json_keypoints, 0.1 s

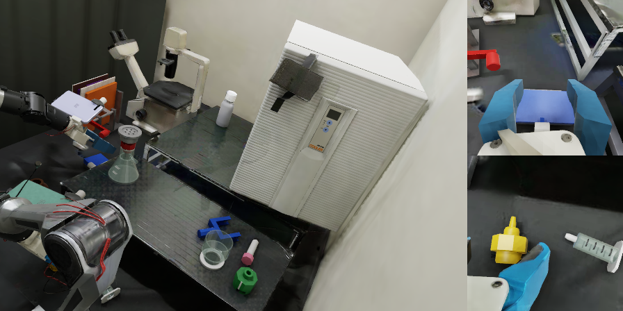R 150 -96 52, 52 2 -86, 4 -100 0, 71. L 514 92 124, 78 -18 -60, -19 -98 5, 60. Camera -253 -536 786, 83 21 -51, 40 -87 29
{"right": {"points": [87.9, -99.2, 154.5, 148.2, -50.9, 51.9, 151.8, -142.1, 51.7]}, "left": {"points": [420.9, 113.7, 195.9, 506.3, 52.5, 125.6, 521.6, 130.6, 121.4]}}

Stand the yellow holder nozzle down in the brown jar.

{"right": {"points": [87.7, -100.1, 154.3, 148.3, -52.3, 51.6, 151.6, -144.2, 51.9]}, "left": {"points": [421.2, 111.9, 201.0, 507.6, 51.8, 130.8, 522.9, 130.0, 128.1]}}
